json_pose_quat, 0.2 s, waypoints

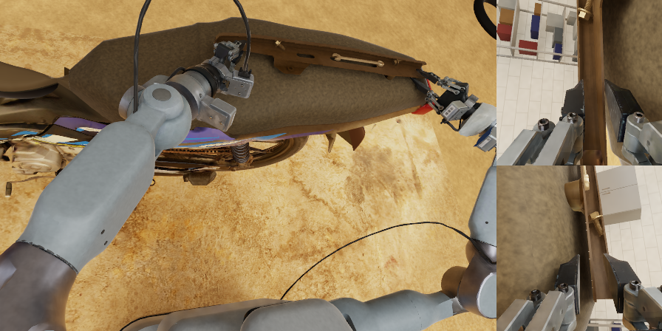R 586 -496 909, 78 58 -24, 29 0 96, 23. L 618 -24 886, 75 -62 -22, -30 -2 -95, 19. Camera 156 205 1407, 32 -35 -88, -12 -94 33
{"right": {"position": [0.586, -0.496, 0.909], "rotation": [0.228, 0.415, 0.670, 0.572], "gripper": 0.023}, "left": {"position": [0.618, -0.024, 0.886], "rotation": [0.205, -0.403, 0.669, -0.590], "gripper": 0.019}}

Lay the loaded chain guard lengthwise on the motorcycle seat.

{"right": {"position": [0.587, -0.492, 0.905], "rotation": [0.226, 0.414, 0.675, 0.568], "gripper": 0.025}, "left": {"position": [0.616, -0.027, 0.886], "rotation": [0.202, -0.399, 0.671, -0.591]}}
